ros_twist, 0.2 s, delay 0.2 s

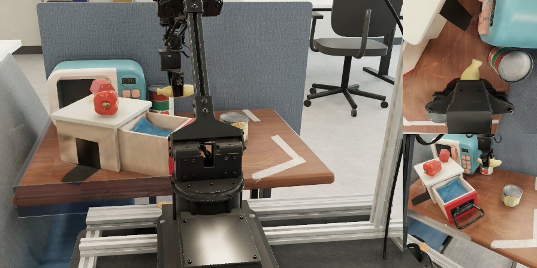R 432 21 105, 2 -1 -100, 99 13 2, 32. Camera -523 65 379, 92 -10 -38, -11 -99 0

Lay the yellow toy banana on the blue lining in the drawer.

twist: {linear: {x: -0.110, y: 0.009, z: 0.045}, angular: {x: -0.01, y: 0.06, z: 0.06}}
gripper: {position: 0.016}
